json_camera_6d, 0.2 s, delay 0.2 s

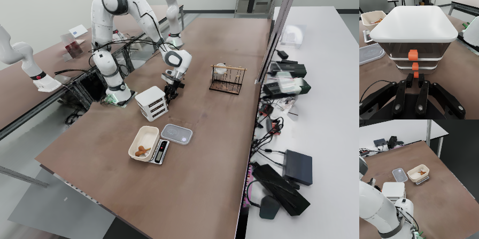R -98 -136 1068, -42 83 36, -62 -56 56, 15. Camera 744, -10 -64 -76
{"arm": {"position": [-0.098, -0.136, 1.068], "rotation": [-0.665, -0.011, -0.746, -0.616, -0.557, 0.558], "gripper": 0.015}}

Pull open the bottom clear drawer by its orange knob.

{"arm": {"position": [-0.063, -0.161, 1.084], "rotation": [-0.666, -0.011, -0.746, -0.616, -0.557, 0.558], "gripper": 0.000}}
